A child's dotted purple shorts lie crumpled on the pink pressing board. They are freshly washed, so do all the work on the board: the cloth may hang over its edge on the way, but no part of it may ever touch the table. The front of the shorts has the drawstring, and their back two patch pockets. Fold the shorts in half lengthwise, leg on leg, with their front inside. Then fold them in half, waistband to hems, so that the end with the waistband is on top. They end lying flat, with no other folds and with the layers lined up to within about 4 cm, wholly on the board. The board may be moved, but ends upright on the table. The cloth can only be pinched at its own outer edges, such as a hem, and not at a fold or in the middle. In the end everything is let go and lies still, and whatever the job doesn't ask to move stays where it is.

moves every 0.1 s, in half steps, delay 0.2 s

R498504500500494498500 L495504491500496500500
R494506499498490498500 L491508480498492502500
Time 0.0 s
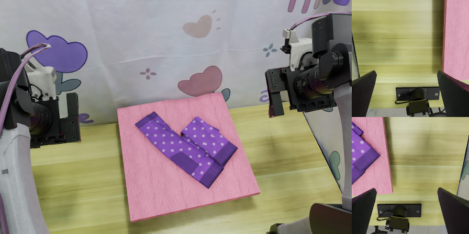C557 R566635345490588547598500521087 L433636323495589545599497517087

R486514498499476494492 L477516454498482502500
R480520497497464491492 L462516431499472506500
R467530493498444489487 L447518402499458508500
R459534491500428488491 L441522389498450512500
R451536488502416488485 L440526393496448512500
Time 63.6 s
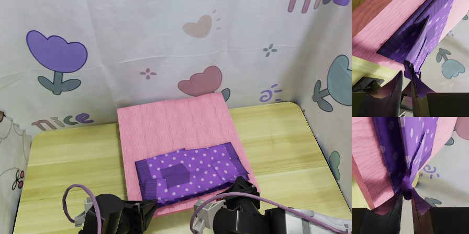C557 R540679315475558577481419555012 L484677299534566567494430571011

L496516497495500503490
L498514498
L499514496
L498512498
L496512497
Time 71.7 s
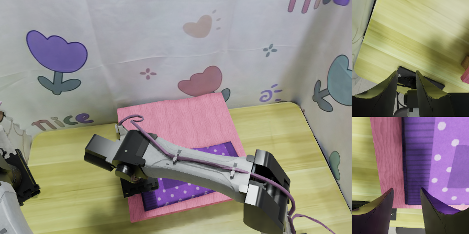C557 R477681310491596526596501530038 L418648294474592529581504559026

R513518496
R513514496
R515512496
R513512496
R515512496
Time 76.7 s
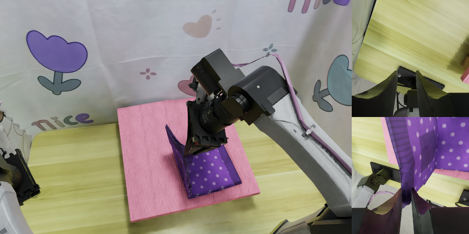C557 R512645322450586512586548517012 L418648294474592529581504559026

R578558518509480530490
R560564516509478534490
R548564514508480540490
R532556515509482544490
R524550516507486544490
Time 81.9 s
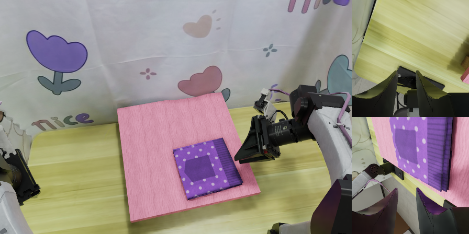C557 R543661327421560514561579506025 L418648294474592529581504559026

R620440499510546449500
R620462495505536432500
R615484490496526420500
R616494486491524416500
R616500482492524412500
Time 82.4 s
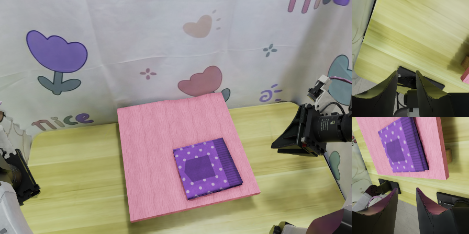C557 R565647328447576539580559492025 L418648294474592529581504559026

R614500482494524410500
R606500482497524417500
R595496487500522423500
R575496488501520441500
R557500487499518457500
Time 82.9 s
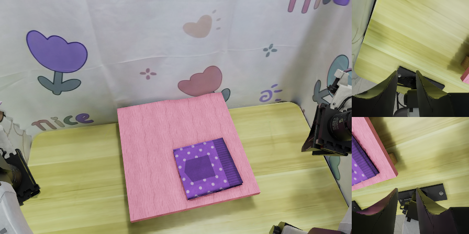C557 R583647326495591541597514482025 L418648294474592529581504559026

R536506488496514473500
R524508492497510483500
R513506494498508489500
R509504495499506492500
R507504497499506494500
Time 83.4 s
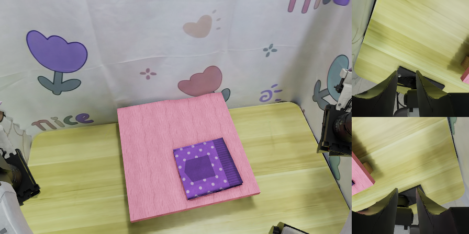C557 R589647325511591541597498478025 L418648294474592529581504559026

R507504497499506494500
R505504497501506496500
R504502499
hold
hold
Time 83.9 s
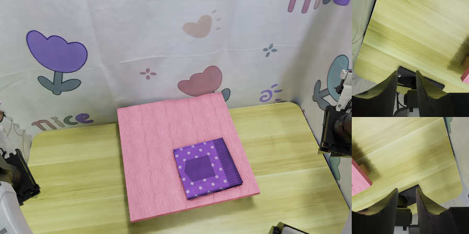C557 R590647324514590540597496475025 L418648294474592529581504559026

hold
hold
hold
hold
hold
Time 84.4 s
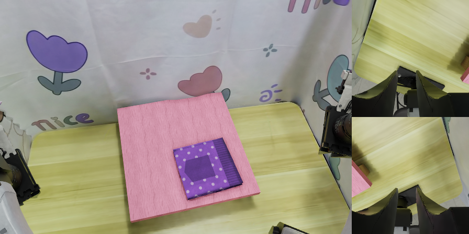C557 R590647324515590540597495475025 L418648294474592529581504559026

hold
hold
hold
hold
hold
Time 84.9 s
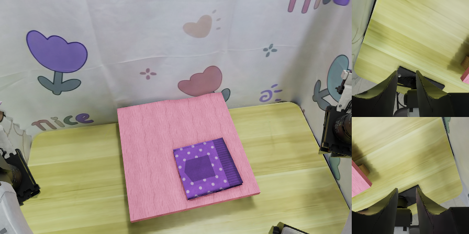C557 R590647325515590540597495475025 L418648294474592529581504559026

hold
hold
hold
hold
hold
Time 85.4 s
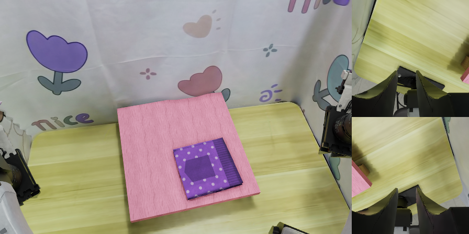C557 R590647325515590540597495475025 L418648294474592529581504559026

done
